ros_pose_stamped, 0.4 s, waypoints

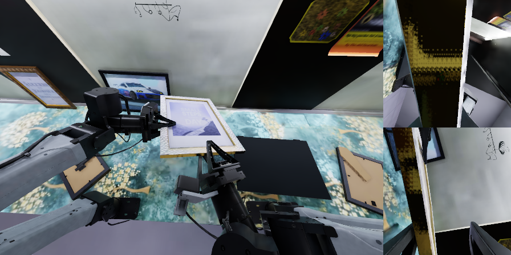R 152 -32 262, 94 33 -13, 23 -27 93, 56. L 252 74 220, 11 -97 -23, 39 -17 91, 15. Camera 64 1 553, 48 2 -88, 2 -100 -1
right_pose: {position: {x: 0.1524, y: -0.0319, z: 0.2622}, orientation: {x: 0.533, y: 0.531, z: 0.593, w: 0.285}}
right_gripper: {position: 0.0561}
left_pose: {position: {x: 0.2524, y: 0.0745, z: 0.2202}, orientation: {x: 0.760, y: 0.190, z: -0.080, w: 0.616}}
left_gripper: {position: 0.0146}

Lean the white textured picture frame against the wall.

right_pose: {position: {x: 0.1061, y: -0.0463, z: 0.2288}, orientation: {x: 0.506, y: 0.597, z: 0.554, w: 0.284}}
right_gripper: {position: 0.0603}
left_pose: {position: {x: 0.2532, y: 0.0435, z: 0.2501}, orientation: {x: 0.753, y: 0.121, z: -0.046, w: 0.645}}
left_gripper: {position: 0.0000}
